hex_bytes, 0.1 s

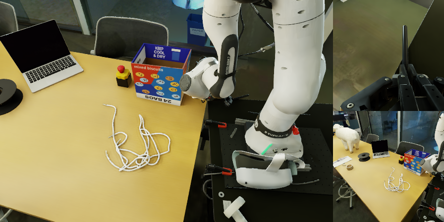R 320 823 736, 73 61 31, 39 0 -92, 9. Camera 839, 0 78 62, 100 0 0

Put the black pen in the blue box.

8758047AA8087AD7FCFFF
